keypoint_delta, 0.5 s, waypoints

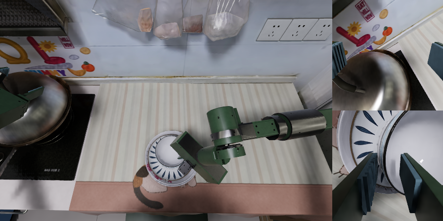R 53 601 143, -23 95 19, -71 -30 64, 23. L -375 346 279, 4 61 79, 84 41 -36, 86. Camera 718, -1 87 49, 100 1 0

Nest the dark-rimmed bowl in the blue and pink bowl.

R524447492533514469464485529
